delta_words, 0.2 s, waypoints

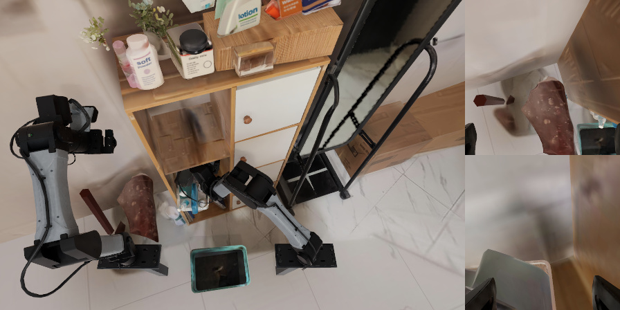R -112 1022 564, -12 33 94, 98 17 6, 69. L -404 685 416, -2 88 48, 100 0 3, 98. Camera 1548, 1 88 48, 100 -1 0

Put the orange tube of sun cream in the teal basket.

R left 2 down 6 near 4 tipnear 6 ccw 1 tipleft 4 open 1 L right 0
